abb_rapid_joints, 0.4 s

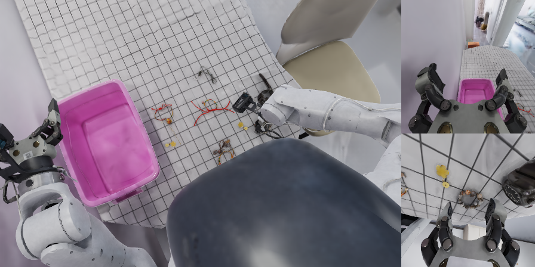R joints -48 -28 20 -106 -27 21 68, 289 -278 24, 0 1 -100, 44 -90 -1, 78. L joints 73 -85 -101 -141 78 -2 -66, 472 289 490, 99 0 -12, 0 -100 0, 121. Camera 186 25 1043, 16 -8 -98, -43 -90 0
T_ROB_R: MoveAbsJ [-48.4,-28.4,20.4,-106.3,-27.3,20.9,67.6], vmax, fine, tool0;
T_ROB_R: g_MoveTo 78.0;
T_ROB_L: MoveAbsJ [73.4,-85.0,-100.7,-141.3,77.5,-2.1,-66.2], vmax, fine, tool0;
T_ROB_L: g_MoveTo 120.6;

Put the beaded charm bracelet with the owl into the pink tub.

T_ROB_R: MoveAbsJ [-48.8,-29.0,20.1,-105.3,-27.6,20.6,66.8], vmax, fine, tool0;
T_ROB_R: g_MoveTo 77.4;
